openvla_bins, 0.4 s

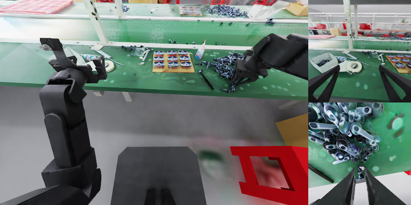R 377 -94 455, -1 49 87, 94 30 -16, 26. L -237 -157 353, 1 -82 57, 100 0 -1, 99. Base. Camera 368, 0 -50 -87

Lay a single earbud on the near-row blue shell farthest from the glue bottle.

130 133 133 126 130 126 67 128 128 128 128 128 128 251 128 128 128
